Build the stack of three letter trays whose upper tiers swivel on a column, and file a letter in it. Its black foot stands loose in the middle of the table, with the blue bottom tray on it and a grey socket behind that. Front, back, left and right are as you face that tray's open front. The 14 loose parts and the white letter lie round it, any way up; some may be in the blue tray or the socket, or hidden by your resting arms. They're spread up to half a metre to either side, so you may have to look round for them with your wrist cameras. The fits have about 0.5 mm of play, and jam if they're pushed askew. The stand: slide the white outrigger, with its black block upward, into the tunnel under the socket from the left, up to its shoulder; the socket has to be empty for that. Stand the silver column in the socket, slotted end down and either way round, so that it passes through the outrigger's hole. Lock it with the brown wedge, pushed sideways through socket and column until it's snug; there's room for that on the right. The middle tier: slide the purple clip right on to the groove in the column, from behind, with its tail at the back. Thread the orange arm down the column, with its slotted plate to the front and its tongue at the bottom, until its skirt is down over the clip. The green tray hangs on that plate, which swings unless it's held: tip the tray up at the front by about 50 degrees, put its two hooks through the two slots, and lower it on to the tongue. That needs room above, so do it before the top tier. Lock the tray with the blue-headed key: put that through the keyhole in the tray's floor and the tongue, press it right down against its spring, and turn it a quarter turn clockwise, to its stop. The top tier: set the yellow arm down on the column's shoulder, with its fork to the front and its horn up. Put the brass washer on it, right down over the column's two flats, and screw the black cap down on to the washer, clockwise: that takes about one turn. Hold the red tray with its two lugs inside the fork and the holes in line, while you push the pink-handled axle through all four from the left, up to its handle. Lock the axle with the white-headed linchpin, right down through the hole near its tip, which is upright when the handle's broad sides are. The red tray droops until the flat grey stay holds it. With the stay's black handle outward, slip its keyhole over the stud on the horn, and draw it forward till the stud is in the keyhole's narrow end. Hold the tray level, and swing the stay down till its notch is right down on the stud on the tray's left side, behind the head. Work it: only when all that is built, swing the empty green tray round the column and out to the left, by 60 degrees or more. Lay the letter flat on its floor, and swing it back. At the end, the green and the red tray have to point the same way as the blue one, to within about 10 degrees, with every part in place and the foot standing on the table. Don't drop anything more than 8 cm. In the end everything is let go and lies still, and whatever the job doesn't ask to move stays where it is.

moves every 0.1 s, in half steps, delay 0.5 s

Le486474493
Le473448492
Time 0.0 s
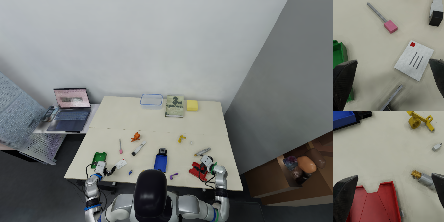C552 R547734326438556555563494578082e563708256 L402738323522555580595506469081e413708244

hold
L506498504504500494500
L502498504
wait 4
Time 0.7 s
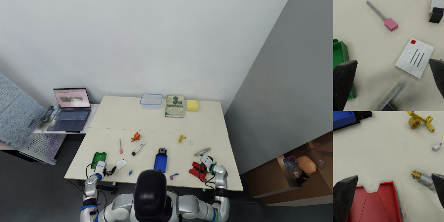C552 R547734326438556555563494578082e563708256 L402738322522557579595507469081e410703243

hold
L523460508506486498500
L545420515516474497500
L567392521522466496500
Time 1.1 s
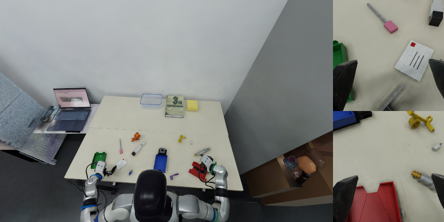C552 R547734326438556555563494578082e563708256 L402738323522555580595506469081e410703243

L570392523524462496500
L571422521520462496476
L569448519517462493476
L565480517511460491480
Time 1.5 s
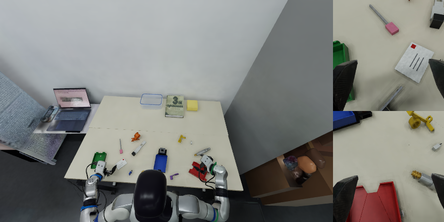C552 R547734326438556555563494578082e563708256 L404735323518554582596507474081e411703242

L565500517505460490492
L561520515499458490500
L557530512495458492500
L553542510488458493500
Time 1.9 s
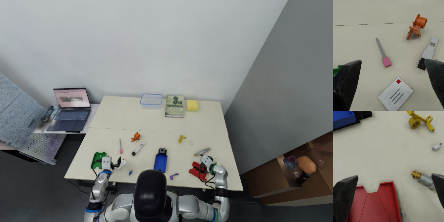C552 R547734326438556555563494578082e563708256 L415717329499539592600506498065e413707243

L551542512486460495500e568546579
L545552513486458497500e584544562
L545560513488458497500
L541570513488458499500
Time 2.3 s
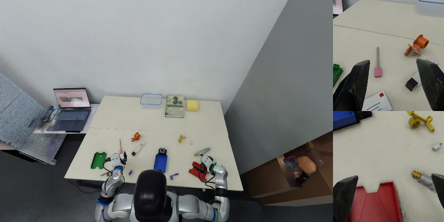C552 R547734326438556555563494578082e563708256 L424714333476533591597499525052e418717255

L537566517492462501500
L529548514496474504500e578516506
L529538512498478502500e574510502
L527532512500482502500
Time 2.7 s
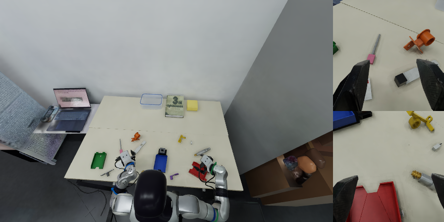C552 R547734326438556555563494578082e563708256 L432722336456542580587496549052e430726268

L521528514500482504500
L525520514502488502500
Re500500500 L527506512e536498507
L523498512504500502500e530498504
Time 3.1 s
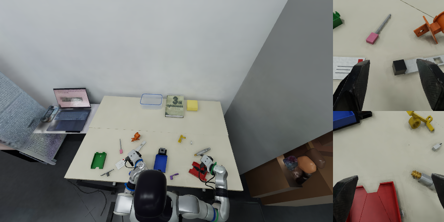C552 R547734326438556555563494578082e563708256 L437734337440548564573499568052e443730271

L523498512504500502500
Re500500500 L519494509e507498511
L523494512504500500500
L525494514
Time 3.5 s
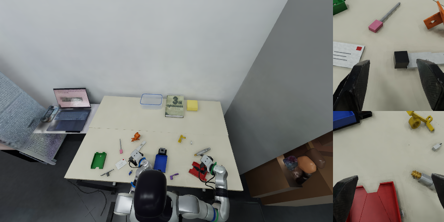C552 R547734326438556555563494578082e563708256 L437742338433550555564502577052e451730271

Re500500500 L527496512e505498510
L529496512504502498500
L531496512504500498500
Re500500500 L527494512e507496513
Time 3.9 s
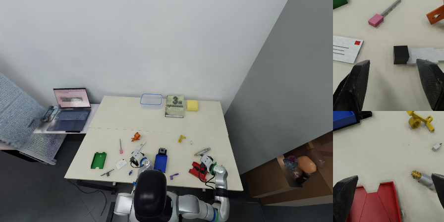C552 R547734326438556555563494578082e563708256 L438744338431550552561503579052e454730272

L525494512506502500500
L525490512506504500500
L527488512506506500500
L527484512506508500500
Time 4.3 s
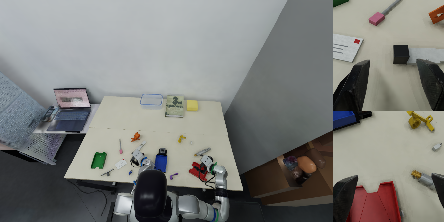C552 R547734326438556555563494578082e563708256 L438745339429550550559503581052e453730273

L525482512506508500500
L525482512506508500500
L525482512506508500500
L519484509506506500500
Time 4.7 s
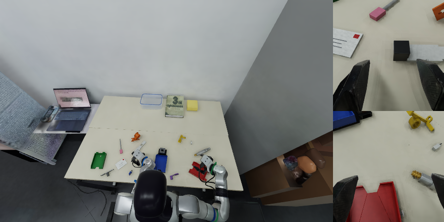C552 R547734326438556555563494578082e563708256 L438747339428551547556504583052e454730274

L510490505
L504494502
hold
hold
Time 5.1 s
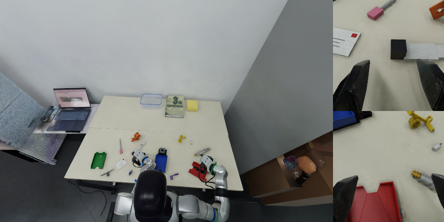C552 R547734326438556555563494578082e563708256 L439747339428551547557503582052e454730274

hold
hold
L489508509500502500485
L479514516500502500485
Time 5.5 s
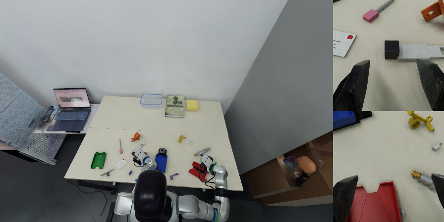C552 R547734326438556555563494578082e563708256 L441745340429550550559502581052e455730275

L475518518500502500492
L475520514e504500500
L481514509e508500499
L482510505
L481510507
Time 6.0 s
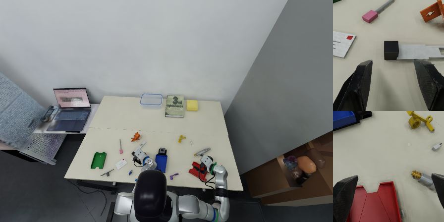C552 R547734326438556555563494578082e563708256 L441745341429549551559502580042e455730275

L483512507
L481510509
L483510509
L485508507
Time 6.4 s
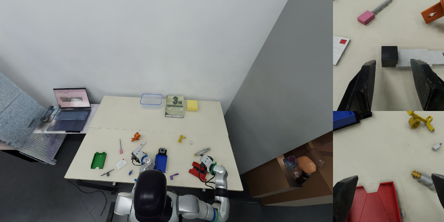C552 R547734326438556555563494578082e563708256 L438748343430550552560501580037e454729275

L492506503
L494504500
L496502500
L496502500
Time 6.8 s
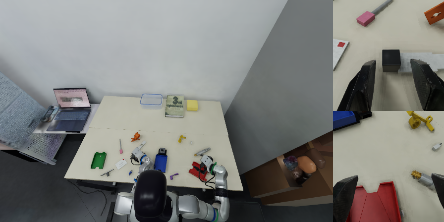C552 R547734326438556555563494578082e563708256 L436749345430549552560502580037e454729276

L496502500
hold
hold
hold
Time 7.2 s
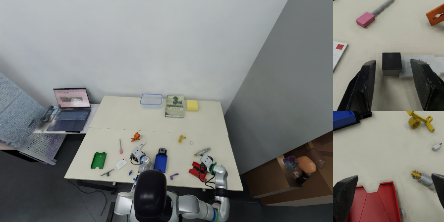C552 R547734326438556555563494578082e563708256 L435750345430549552560502580037e453729276

L500502500500500500462
L500502500500500500462
L500500500500500500477
L500500500500500500479
L500500500500500500479
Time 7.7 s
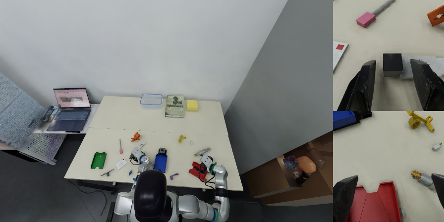C552 R547734326438556555563494578082e563708256 L435750345430550551560502580037e453729276

L500500500500500500479
hold
hold
hold
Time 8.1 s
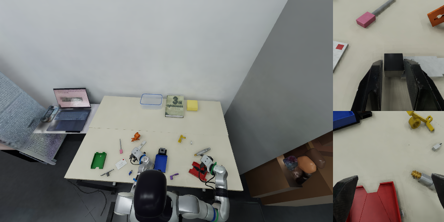C552 R547734326438556555563494578082e563708256 L435750345430550551560501580022e453729276

hold
R473504512496492494500 L504482504500508500490
R446508524493484489500 L507462509500516498490
R452510518493486489500 L505466508502514498490
R449516514489486489500 L511468513502522494490
R442518520489484487500 L515468517503532492490e490500497
R453512516493488489500 L513474513502526494490e494500498
R451518514489488489474 L513478513502528494490
R442516520489484487474 L517480515502532494490
R453512516491486489484 L513484513502526494490
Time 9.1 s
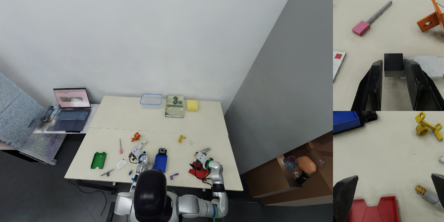C552 R540734329437560549557493582082e564707261 L435745347434550557566500575022e451729276

R451520512489486487500 L515490511502528494490
R442518518489484485500 L517494513502534494490
R451512516493488489500 L511494509502526496490
R453520512489488487500 L515496509502528496490
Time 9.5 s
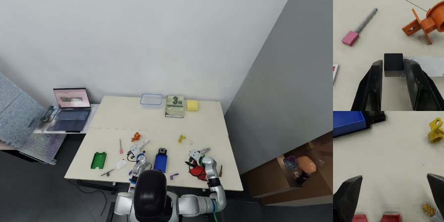C552 R531735333437566541549492587065e563707268 L437741349446550567577498564022e449729276

R444518518489484485500 L517498511502532496490
R455510517491486489500 L509498509502526498490
R457516515489488487500 L514502507500528500490
R450514520491486485500 L514504507500530502490
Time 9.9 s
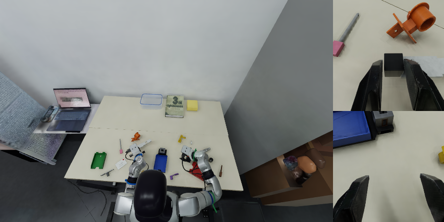C552 R521736337438571532539492592056e560707279 L439739352460551577587495548022e444729276

R454510521493488487500 L508504505502524502490
R465514515493488487500 L514510505500526502490
R465510515493490487500 L512514505500526502490
R459506517495488490500 L506512506500524504490
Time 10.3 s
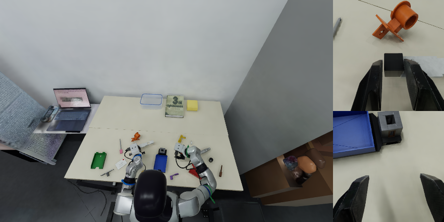C552 R512738340440577523531495595056e555706288 L442739354475550583594494532022e439728275

R469506516497490490500 L508518505500524502490
R475504512497492492500 L506518504502522504490
R477500512498492494500 L502518502502520504490
R481498511500494494500 L500514504502516504490
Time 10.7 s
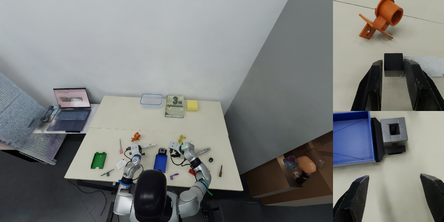C552 R505739343444581515523498597056e548704295 L445741354488550586599496515022e434727275

R483498511500494496500 L498510504502512504490
R481496511500494496500 L496510506502510504490
R479496510500494496500 L496510506502512504490
R481496511500494494500 L494510506502510504490
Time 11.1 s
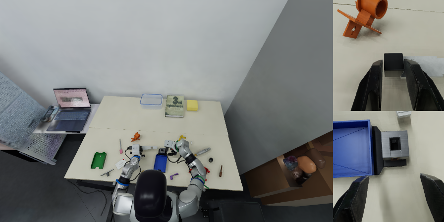C552 R499740345447584510518500598056e542703300 L447744355502551586600498499022e430725274

R487496507502494496500 L492502505504506502490
R492494505 L492496505
R494492506 L488492505
R496494504 L488494505
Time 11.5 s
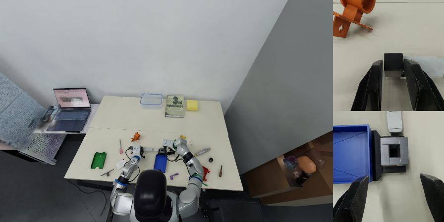C552 R497741346448585507516501599056e539702302 L449747355509552585599500489022e427724274

R496492504 L486494505
R494492504 L486492505
R494492504 L488494505
R496496504 L492494503
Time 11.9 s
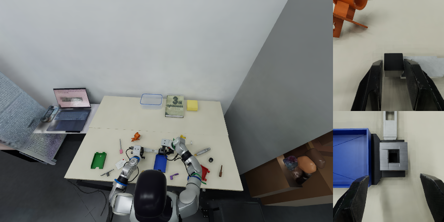C552 R495741347449586506514502599056e537701303 L450749355513552584599501483022e426723274

L496496502
hold
hold
hold
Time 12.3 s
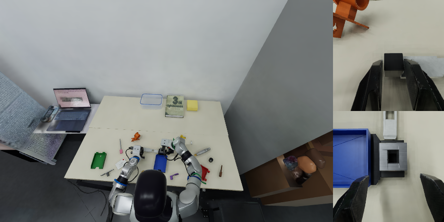C552 R495741347449586506513501599056e537701303 L449749355513552585599501484022e426723273

hold
R494510500500502500494
R488520501500502500494
R488524503
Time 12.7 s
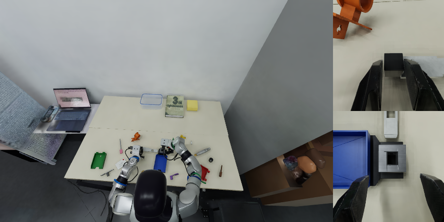C552 R495741348450586506513500599056e537701304 L448748355512551585599501485022e426723273

R492526501
R498520500
R496518500
R496516502
R492518499
R494518500
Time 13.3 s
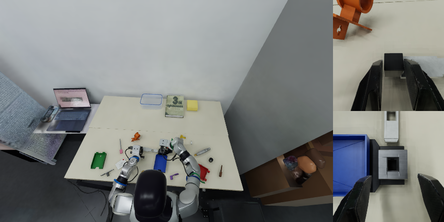C552 R492743348449586506513500599050e535701304 L448748355512551585599501485022e426723273

R496514500
R500512500
R502508498
R502506498
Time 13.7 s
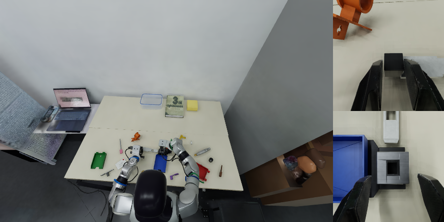C552 R491745348449586506513500599050e533702304 L448748355512551585599501485022e426723273

R500504498
R500504498
R500504498
hold
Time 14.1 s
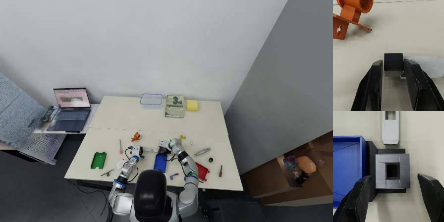C552 R491747348449586507513500599050e532703304 L448748355512551585599501485022e426723273

hold
hold
hold
R500500500502500500460
R500500500502500500460
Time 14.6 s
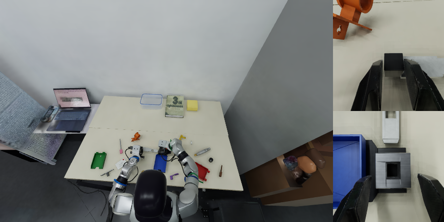C552 R491747348450586507514500599050e532703304 L448748355512551585599501485022e426723273

R500498500502500500464
R500500500500500500464
R500500500500500500464
hold
hold
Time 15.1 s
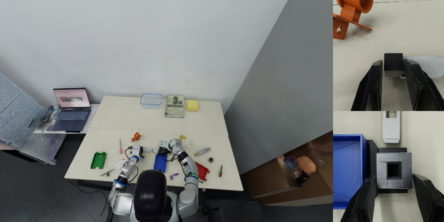C552 R491748348450586507513500599038e532703304 L448748355512551585599501485022e426723273

hold
hold
L504504500
L506510498502498498490
L506508500
L506506500
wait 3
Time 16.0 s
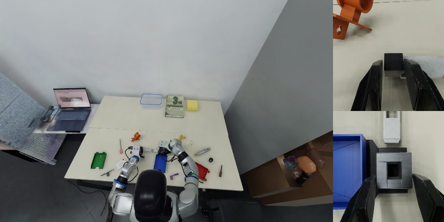C552 R491748348450586507514500599038e532703304 L448748355512551585599501485022e426723273

L504500500
L504500500
L508500501
L512500499
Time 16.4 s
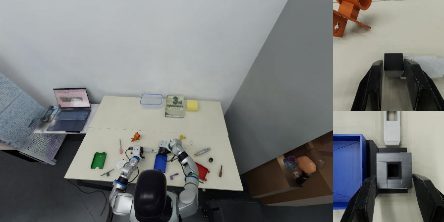C552 R491748348450586507513500599038e532703304 L449749355512550586599501485022e427723273

L516498499
L516496499
L520496500
L518498497
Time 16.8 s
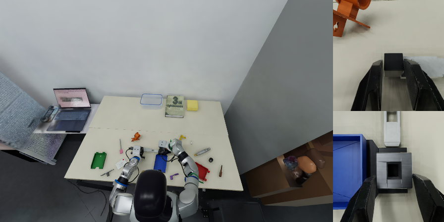C552 R491748348450586507513500599038e532703304 L449750355512550586599501486022e427724273

L514498499
L512498499
L510500499
L510500499
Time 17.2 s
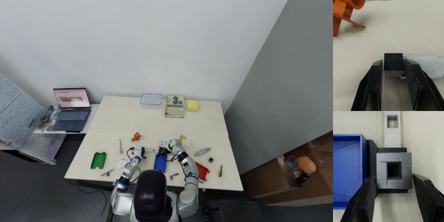C552 R491748348450586507513500599038e532703304 L451750355512550586599501486022e428724273

L508500501
L510500499
L508500499
L508500499
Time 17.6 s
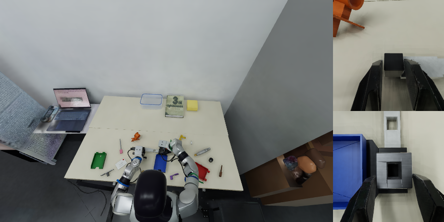C552 R491748348450586507514500599038e532703304 L452749355510550586599502487022e429725273

L506500498
L506500498
L504500498
L496498502
L494498502
L494500502
L494500502
L494498502
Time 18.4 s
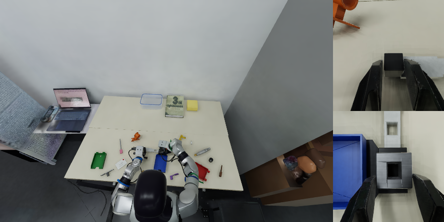C552 R491748348450586507513500599038e532703304 L454749354512550586599501486022e429725273

L496500502
L496500500
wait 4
L500502500500500500514
L500504498498498498500
L516504495
L531504492498498498492
L545504491498500500491
L549504492498502500494
L535504495
L531502494
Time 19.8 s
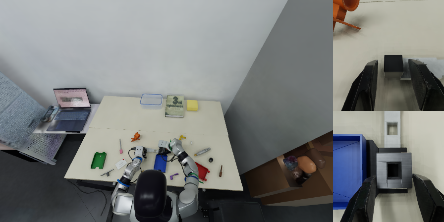C552 R491748348450586507513500599038e532703304 L453749355512550586599501486033e430725273

L531502494
L535502495
L524502496
L522502496
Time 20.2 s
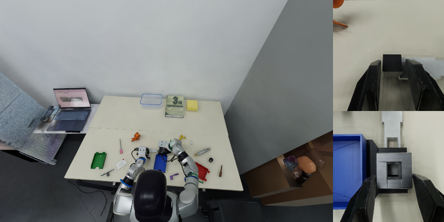C552 R491748348450586507513500599038e532703304 L460750354512550586599499487025e433726274

L522502496
L526502496
L524502496
L524502496
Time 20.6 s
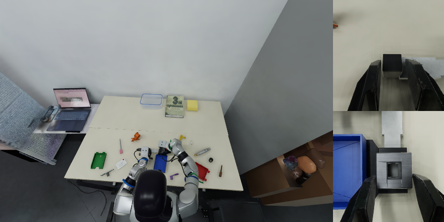C552 R491748348450586507513500599038e532703304 L464750353511550586599499487025e435727274

L520502496
L516504497
L510504497
L510504497
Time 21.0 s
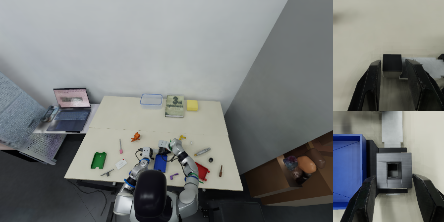C552 R491748348450586507513500599038e532703304 L466750353511550586599499488025e437728274

L510502499
L510502499
L506502498
L506502498
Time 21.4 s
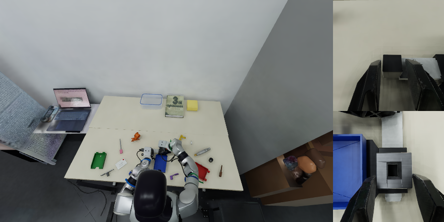C552 R491748348450586507513500599038e532703304 L468749353511550586599499488025e438728275

L504502498
L504502498
L504500498
L504502498
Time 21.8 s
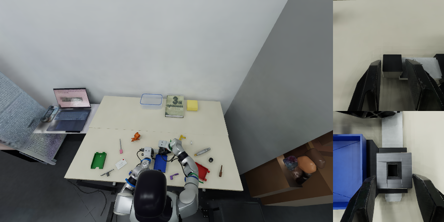C552 R491748348450586507513500599038e532703304 L468750353510550586599500488025e438728275

L504500498
L504500498
hold
R500500500500500500514 L502500498500500500513
R500500500500500500509 L502500500500500500513
R500500500500500500507 L498500500502500500508
L494498502
L494498502
L494500502
L494500502
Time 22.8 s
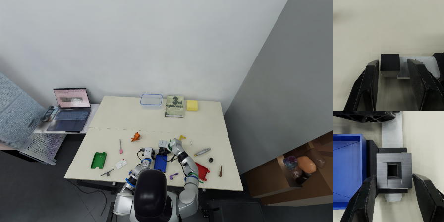C552 R491748348450586507514500599042e532703304 L469750352511551585599500487033e438728275

L494500502
hold
hold
hold
